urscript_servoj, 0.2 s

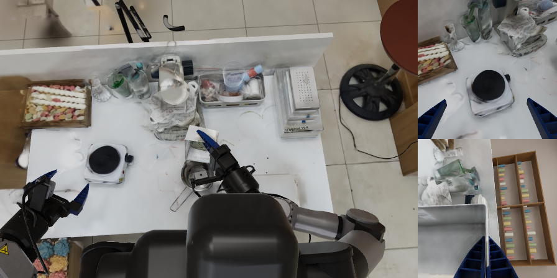R joints -23 -42 66 -122 56 42 -86, 393 30 250, 80 59 -10, 16 -5 99, 2. L joints 31 23 56 -124 -88 -77 -35, 249 414 244, 77 -31 -56, -39 -92 -2, 102. Camera 56 23 1235, 31 -2 -95, -1 -100 1
servoj([-0.4085, -0.7338, 1.1449, -2.1301, 0.9812, 0.7320, -1.5049]) # right
rq_move(250) # right
servoj([0.5328, 0.4017, 0.9806, -2.1681, -1.5299, -1.3493, -0.6079]) # left
rq_move(0) # left

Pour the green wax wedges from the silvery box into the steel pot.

servoj([-0.3376, -0.7126, 1.1758, -2.0871, 1.2199, 0.7026, -1.4387]) # right
rq_move(255) # right
